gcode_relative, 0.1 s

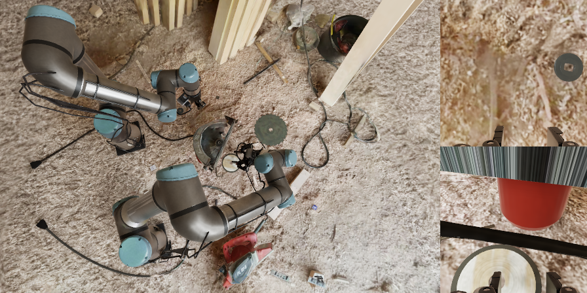R 512 -9 25, -61 35 -71, 50 87 -1, 48. L 400 321 51, -1 0 -100, -50 87 0, 46. Camera 370 -195 1172, 7 22 -97, 95 -30 0

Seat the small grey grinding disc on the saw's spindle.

T1 G91 G1 X0.3 Y-0.3 Z0.0 A0.0 B0.0 C0.0 S48.2
T2 G91 G1 X0.0 Y0.0 Z0.0 A0.0 B0.0 C0.0 S46.1
